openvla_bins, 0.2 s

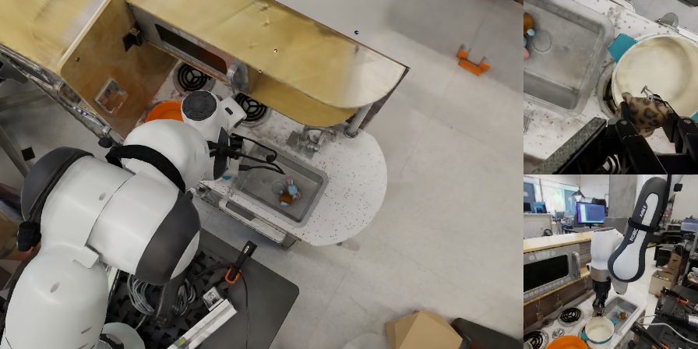R -113 -67 1203, 2 21 98, -100 -8 4, 33. Camera 1300, 0 -22 -97

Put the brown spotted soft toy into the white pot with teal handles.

119 128 132 129 128 128 0
